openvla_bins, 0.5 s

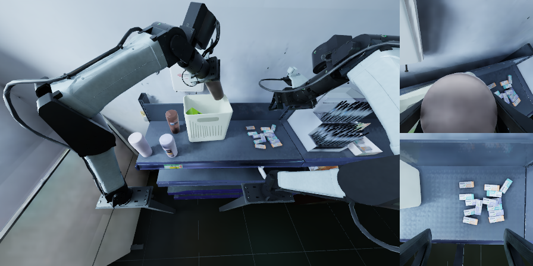R 335 -106 461, -4 22 97, 100 -3 5, 84. L 44 -225 454, 43 -14 89, 90 5 -42, 63. Camera 553, 2 -61 -79

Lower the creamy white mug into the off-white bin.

128 128 128 128 128 128 218 138 159 173 115 107 145 117
